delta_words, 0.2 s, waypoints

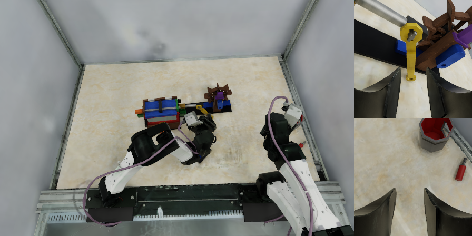R 358 818 424, 46 51 73, 84 3 -55, 41. L 92 894 534, 0 5 100, 79 -61 3, 36. Camera 963, -3 86 51, 100 4 0

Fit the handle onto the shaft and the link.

R right 48 down 20 near 26 tipnear 4 cw 10 tipleft 4 close 1 L down 6 away 14 ccw 1 tipleft 1 close 1
